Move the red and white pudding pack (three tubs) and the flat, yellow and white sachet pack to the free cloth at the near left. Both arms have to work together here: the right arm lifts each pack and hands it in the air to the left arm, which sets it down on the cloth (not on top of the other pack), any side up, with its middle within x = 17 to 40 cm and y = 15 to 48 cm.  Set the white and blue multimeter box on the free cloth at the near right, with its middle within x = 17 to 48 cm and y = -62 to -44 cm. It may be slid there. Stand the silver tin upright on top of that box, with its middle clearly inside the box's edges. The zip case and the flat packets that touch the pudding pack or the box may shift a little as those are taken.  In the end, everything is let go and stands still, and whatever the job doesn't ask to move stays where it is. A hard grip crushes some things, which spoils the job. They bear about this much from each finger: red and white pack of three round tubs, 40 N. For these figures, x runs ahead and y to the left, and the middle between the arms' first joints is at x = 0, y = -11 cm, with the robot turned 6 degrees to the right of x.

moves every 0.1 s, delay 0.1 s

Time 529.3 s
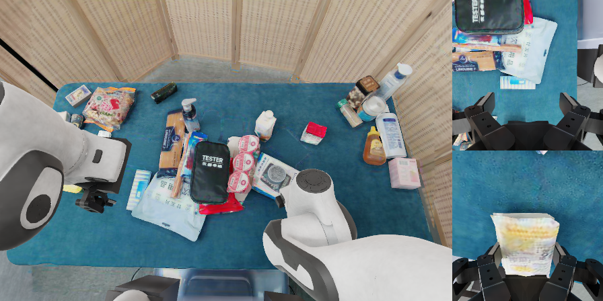C568 R555702260513594469594499534063e552547212 L438636288501600501488501401085e424552170

R501455499
R495454501
R490453503
R485451504498500502490
R486461505
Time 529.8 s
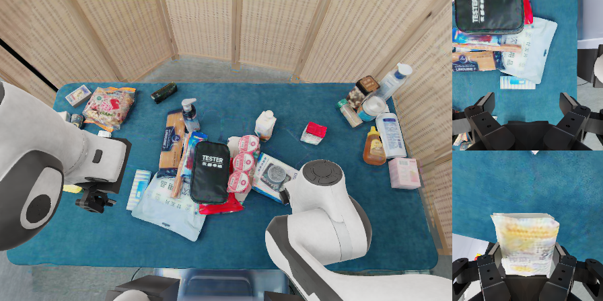C568 R555687261514594469594497534063e554544196 L438636288501600501488501401085e424552170

R484469506498509503490
R483477506498517503490
R481481507498524502490
R479483509497527502490
R477484511497528502490
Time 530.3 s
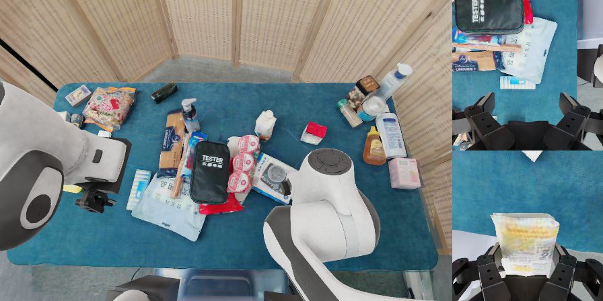C568 R551678262508595469598498519063e555544189 L438636288501600501488501401085e424552170

R476484512497528502490
R474486514497529502490
R473488515497529502490
R471490515497529503490
R471492516497529503490
